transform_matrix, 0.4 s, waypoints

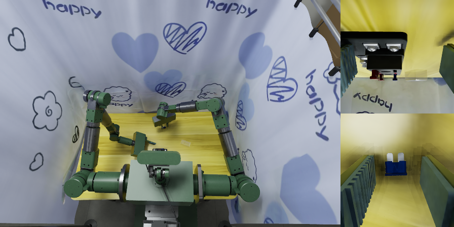R 454 18 24, 1 1 -100, 42 -91 -1, 36. L 280 86 22, 0 -80 -60, 100 0 0, 66. Camera -158 -47 1252, 50 2 -86, 3 -100 -1
right matrix: 0.908 0.419 0.013 0.454 0.419 -0.908 0.014 0.018 0.018 -0.008 -1.000 0.024; gripper: 0.036
left matrix: 0.001 1.000 -0.004 0.280 0.603 -0.004 -0.798 0.086 -0.798 -0.002 -0.603 0.022; gripper: 0.066

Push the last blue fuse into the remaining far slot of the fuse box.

right matrix: 0.823 0.416 0.387 0.453 0.371 -0.910 0.187 0.017 0.429 -0.010 -0.903 0.033; gripper: 0.038
left matrix: 0.001 1.000 -0.003 0.280 0.603 -0.003 -0.797 0.086 -0.797 -0.001 -0.603 0.022
